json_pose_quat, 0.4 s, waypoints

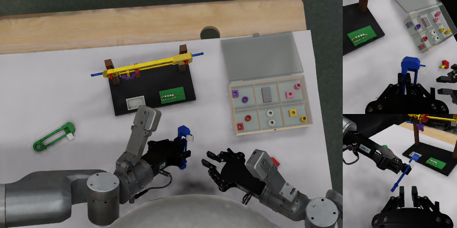R 223 -81 136, 55 76 -34, 76 -63 -18, 14. L 269 -18 119, 45 -59 -67, -45 -80 40, 5. Camera 133 11 1190, 19 -2 -98, -8 -100 0
{"right": {"position": [0.223, -0.081, 0.136], "rotation": [0.309, -0.761, -0.302, -0.483], "gripper": 0.014}, "left": {"position": [0.269, -0.018, 0.119], "rotation": [0.278, 0.899, -0.159, 0.299], "gripper": 0.005}}

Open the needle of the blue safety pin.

{"right": {"position": [0.223, -0.076, 0.126], "rotation": [0.349, -0.785, -0.191, -0.476]}, "left": {"position": [0.265, -0.030, 0.124], "rotation": [0.281, 0.888, -0.120, 0.344], "gripper": 0.000}}
